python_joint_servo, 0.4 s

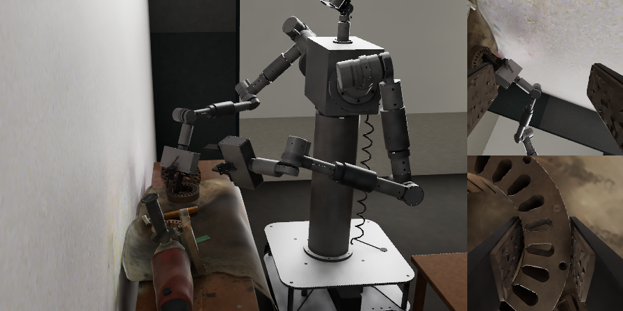R joints 133 -86 -111 -66 46 69 -18, 550 -150 47, 26 31 -91, 77 -64 0, 30. L joints 98 111 -101 -121 -72 57 -48, 416 277 333, 62 -77 -14, 32 9 94, 67. Camera 508 1774 888, -10 -93 -34, -99 10 0
right.servo_j([2.320, -1.504, -1.936, -1.144, 0.794, 1.202, -0.313])
right.gripper.move(0.030)
left.servo_j([1.718, 1.931, -1.757, -2.120, -1.265, 0.994, -0.830])
left.gripper.move(0.067)

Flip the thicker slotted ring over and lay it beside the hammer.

right.servo_j([2.316, -1.515, -1.944, -1.116, 0.791, 1.176, -0.321])
right.gripper.move(0.000)
left.servo_j([1.717, 1.930, -1.750, -2.116, -1.257, 0.995, -0.839])
left.gripper.move(0.066)
